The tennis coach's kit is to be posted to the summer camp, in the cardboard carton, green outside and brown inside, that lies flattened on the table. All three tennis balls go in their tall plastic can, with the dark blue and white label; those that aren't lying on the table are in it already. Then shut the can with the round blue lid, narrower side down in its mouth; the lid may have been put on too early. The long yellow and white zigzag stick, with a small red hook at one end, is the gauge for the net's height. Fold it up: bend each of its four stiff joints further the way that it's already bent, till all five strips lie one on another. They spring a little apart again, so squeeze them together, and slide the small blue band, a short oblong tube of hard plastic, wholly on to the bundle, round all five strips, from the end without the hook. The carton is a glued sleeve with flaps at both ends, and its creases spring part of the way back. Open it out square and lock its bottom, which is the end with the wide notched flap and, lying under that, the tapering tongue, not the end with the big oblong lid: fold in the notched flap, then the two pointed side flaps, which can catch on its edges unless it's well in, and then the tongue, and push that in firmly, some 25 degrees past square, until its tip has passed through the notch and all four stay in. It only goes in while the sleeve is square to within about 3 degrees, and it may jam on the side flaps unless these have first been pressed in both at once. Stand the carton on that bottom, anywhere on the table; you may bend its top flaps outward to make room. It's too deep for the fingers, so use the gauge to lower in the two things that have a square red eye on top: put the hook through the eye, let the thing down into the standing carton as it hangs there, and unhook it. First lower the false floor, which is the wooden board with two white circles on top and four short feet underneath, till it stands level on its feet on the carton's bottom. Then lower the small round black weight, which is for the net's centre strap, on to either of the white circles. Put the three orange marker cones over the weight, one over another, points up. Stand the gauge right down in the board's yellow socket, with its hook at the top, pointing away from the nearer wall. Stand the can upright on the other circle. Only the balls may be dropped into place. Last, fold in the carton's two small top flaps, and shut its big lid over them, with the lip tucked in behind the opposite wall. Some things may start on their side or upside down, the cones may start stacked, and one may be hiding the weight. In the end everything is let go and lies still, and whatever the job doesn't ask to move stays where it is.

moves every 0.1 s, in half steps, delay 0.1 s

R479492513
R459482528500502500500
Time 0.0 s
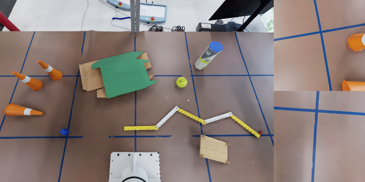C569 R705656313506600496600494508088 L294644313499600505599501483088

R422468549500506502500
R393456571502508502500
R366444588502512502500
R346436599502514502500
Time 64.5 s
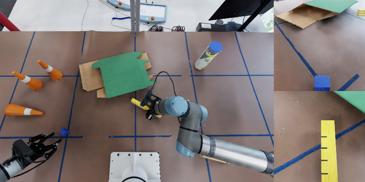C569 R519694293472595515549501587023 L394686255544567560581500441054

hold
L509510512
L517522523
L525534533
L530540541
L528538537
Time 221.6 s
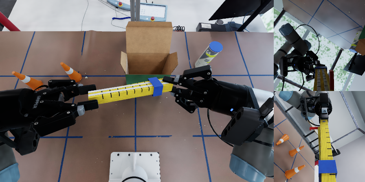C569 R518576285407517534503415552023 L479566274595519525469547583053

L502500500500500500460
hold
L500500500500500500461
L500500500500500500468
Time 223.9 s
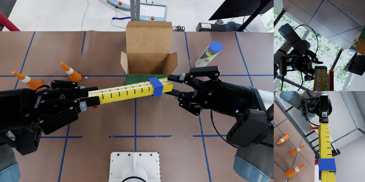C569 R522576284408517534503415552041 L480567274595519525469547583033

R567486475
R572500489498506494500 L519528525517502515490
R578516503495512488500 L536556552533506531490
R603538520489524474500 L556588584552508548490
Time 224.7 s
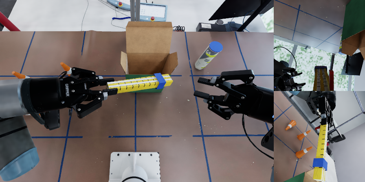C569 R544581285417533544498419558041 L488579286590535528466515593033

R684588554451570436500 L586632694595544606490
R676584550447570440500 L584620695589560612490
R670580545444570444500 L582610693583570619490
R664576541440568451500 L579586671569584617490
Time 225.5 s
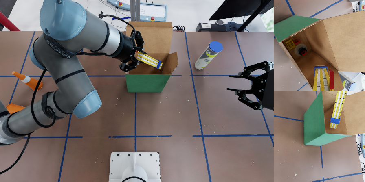C569 R587603298477586545510456589041 L509606330547584527547450573033

R684584544419576473500 L543452568508618596490
R678580544425570481500 L532420543496622588490
R670576543431564489500 L525392523485624581490
R644562538446550494500 L516408503481610567490
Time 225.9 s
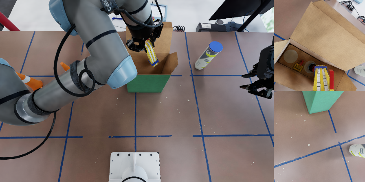C569 R607613303496597522531480593041 L514602337524596516586471543033

R622554533456540498500 L512430489478594553490
R583536522472526499500 L505486482482566537490
R551522514482516501500 L503540480487542523490
R528512507490508500500 L501582480493522512490
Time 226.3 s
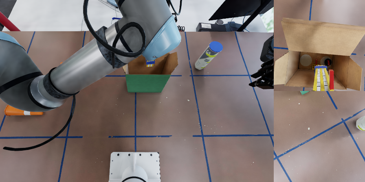C569 R622619307500600503548498588041 L515594337504600503600496507033

R512506503496504500500 L501612478496512506490
R506504502 L499628480
L499638482
L499640482
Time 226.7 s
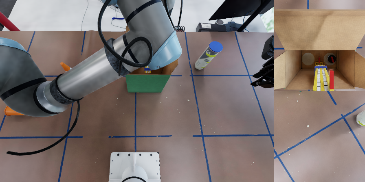C569 R624620307500600500550500587041 L516605335500600500600500499033

L499640482
L499640482
L499640480
L499630482
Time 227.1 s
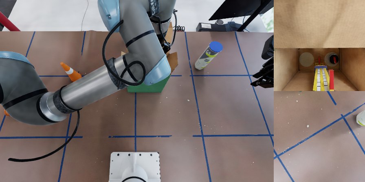C569 R624621308500600500550500587041 L516622333500600500600500499033

L497620484
L497588488
L498558490
L498534494
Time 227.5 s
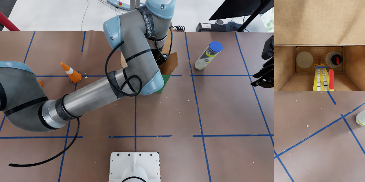C569 R625621308500600500550500587041 L516636331500600500600500499033

L498520496
L498512496
L498508496
L498506496
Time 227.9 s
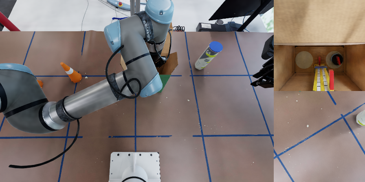C569 R625621308500600500550500587041 L516638331500600500600500499033

L500506498
L500506498
L500504498
L500504498
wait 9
L496504498
L494508496
L494508496
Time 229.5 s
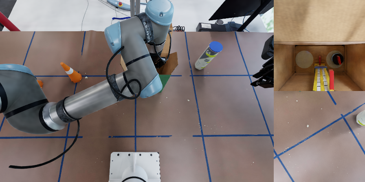C569 R625621308500600500550500587041 L515639331500600500600500499033

L498504496
hold
hold
L502502500
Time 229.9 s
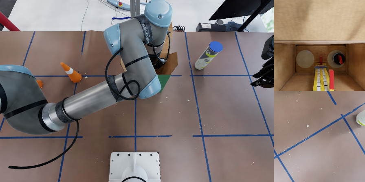C569 R625621308500600500550500587041 L515640330500600500600500499033

L502506500
L502510500
L500514500
L500518500
L500522500
L500526500
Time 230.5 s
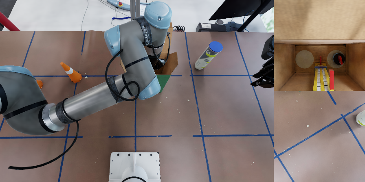C569 R625621308500600500550500587041 L515641330500600500600500499033

L500528500
L500522500
L500516500
L500508500
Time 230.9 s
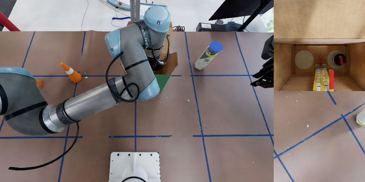C569 R625621308500600500550500587041 L515644330500600500600500499033

L500504500
hold
hold
L500502500500498500514
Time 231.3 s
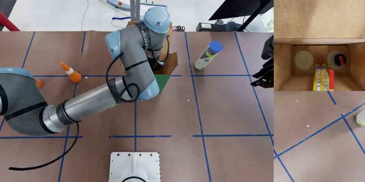C569 R625621308500600500550500587041 L515645330500600500600500499033

L500502500500498500514
L500502500500498500514
L498502500500500500514
L498502500500500500512
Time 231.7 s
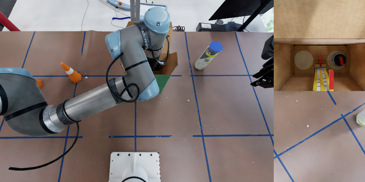C569 R625621308500600500550500587041 L515645330500600500600500500040

hold
hold
hold
hold
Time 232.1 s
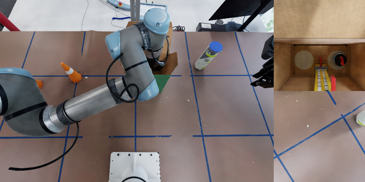C569 R625621308500600500550500587041 L515646330500600500600500500046

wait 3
L500472500
L500448500
L500416500
L502390502
L490370498496496498500
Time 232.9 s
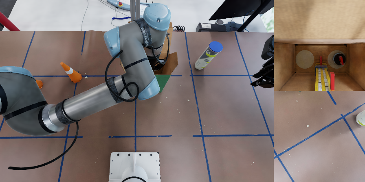C569 R625621308500600500550500587041 L515641330500600500600500500046

L480358495492494494500
L432362511490488490500
L391370529487484489500
L346402551491482488500
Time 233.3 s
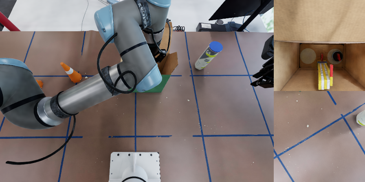C569 R625621308500600500550500587041 L511625330502600498600498502046

L311436568494482490500
L291470577498482492500
L279494582500484494500
L273516578502484496500
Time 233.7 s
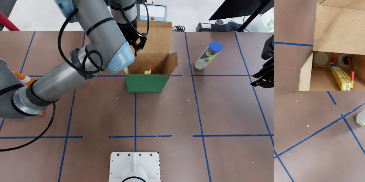C569 R625621308500600500550500587041 L491616338506600495599494509046

L271530574504486498500
L269544564506486500500
L266552556506488502500
L266562544506488502500
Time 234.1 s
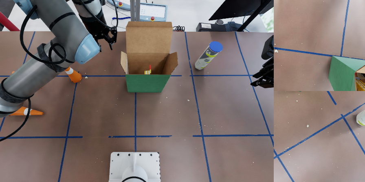C569 R625621308500600500550500587041 L460620348508600497598493516046

L265568536504488504500
L267576522504488506500
L266582512502488508500
L276584498502488508500
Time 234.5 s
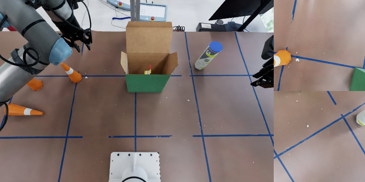C569 R625621308500600500550500587041 L435627352506600499598494520046

L285586489502490510500
L313580482500492510500
L337576479500492508500
L387572485500494506500
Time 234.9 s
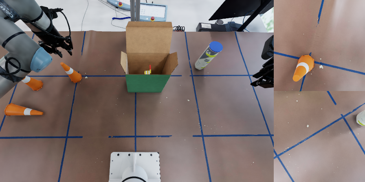C569 R625621308500600500550500587041 L409637351502600500597498524046

L427570489
L460554494
L480540497
L492524498
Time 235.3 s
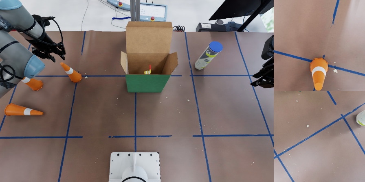C569 R625621308500600500550500587041 L399645349501600501597499526046

L496514498
L498508500
L498506500
L498504500
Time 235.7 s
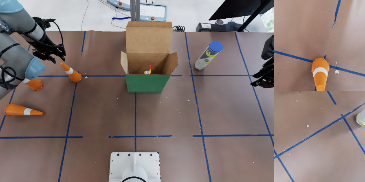C569 R625621308500600500550500587041 L398647349500600500596500526046

L500504500
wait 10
L500516500
L498532500
L496546500
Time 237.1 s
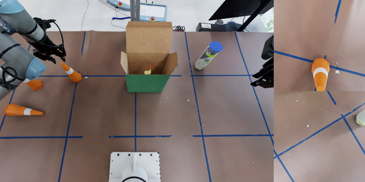C569 R625621308500600500550500587041 L398648349500600500596500526046

L494556500
L494554500
L496548498
L496534498
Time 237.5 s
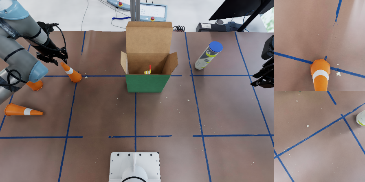C569 R625621308500600500550500587041 L398654349500600501596499526046

L498522498
L498512498
L498508498
L498504498500500500460
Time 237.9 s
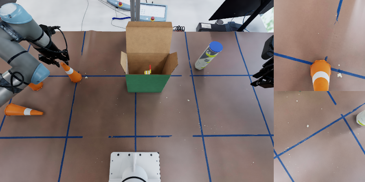C569 R625621308500600500550500587041 L398657349500600500596499526046

L498502500500500500460
L498500500500500500460
hold
L498500500500500500468
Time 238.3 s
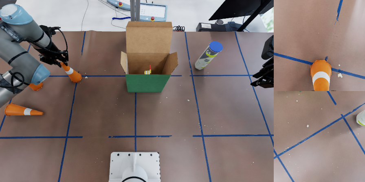C569 R625621308500600500550500587041 L398657349500600501596499526027

L498498500500500500478
L498498500500500500478
L498498500500500500478
L498474500
L498448500
L514408489500494500490
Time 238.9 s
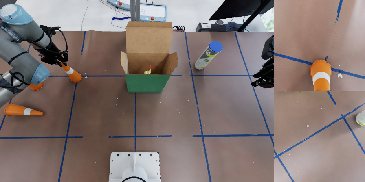C569 R625621308500600500550500587041 L398657349500600500596500526022

L533374481500488500490
L572362455500478500490
L603360434500470500490
L634372412500462500490
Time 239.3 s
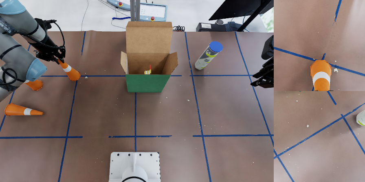C569 R625621308500600500550500587041 L403643346500600500595500532022

L654386397500456500490
L667402389500452500490
L675412384500450500490
L679420382500446500490
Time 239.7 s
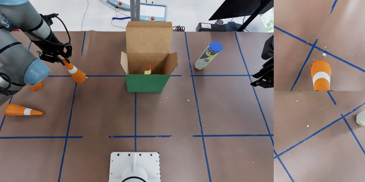C569 R625621308500600500550500587041 L419631336500600500588500547022

L681424382502444500490
L685426386502442498490
L688426392502442498490
L692424402500440498490
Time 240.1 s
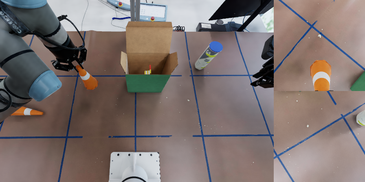C569 R625621308500600500550500587041 L444621320500600500573500568022

L696422410500440498490
L701420421500440500490
L703420429500440500490
L706420443500440500490
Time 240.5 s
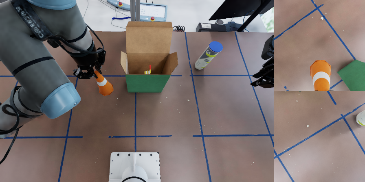C569 R625621308500600500550500587041 L465614311500600500556499583022

L708418453500440500490
L711418465500442500490
L711416475500444500490
L712416487500448500490
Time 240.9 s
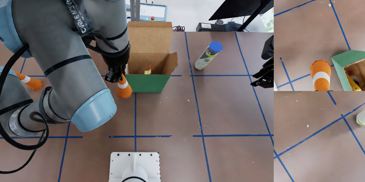C569 R625621308500600500550500587041 L490605305500600500534500594022

L712416497500450500490
L703422525500454500490
L694428550500458500490
L648448580500466500490
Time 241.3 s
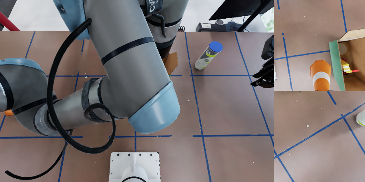C569 R625621308500600500550500587041 L518594306500600500511500599022

L605466604500476500490
L561482617502484500490
L531494625502490500490
L513500628
